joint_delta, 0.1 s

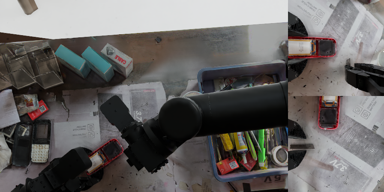R joints -55 -15 102 -96 -128 32 -71, 204 41 30, -1 1 -100, 57 -82 -1, 23. L joints 42 23 -4 -127 -31 31 -50, 188 177 18, 25 -44 -86, -86 -51 1, 46. Camera 170 44 916, 20 -2 -98, -8 -100 0

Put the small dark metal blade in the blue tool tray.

R502493506493510499499501 L500500500500500500500490
